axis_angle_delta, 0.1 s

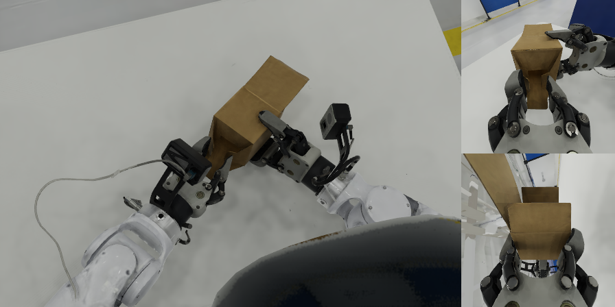R 447 -78 130, 81 58 -1, -16 21 -97, 93. L 423 -1 141, 56 -79 -25, -81 -58 0, 36. Camera 171 49 1025, 27 -8 -96, -27 -96 0

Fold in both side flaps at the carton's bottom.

right position: 0.0 0.0 0.0; gripper: 7.0
left position: 0.2 -0.4 -0.1; gripper: 3.5
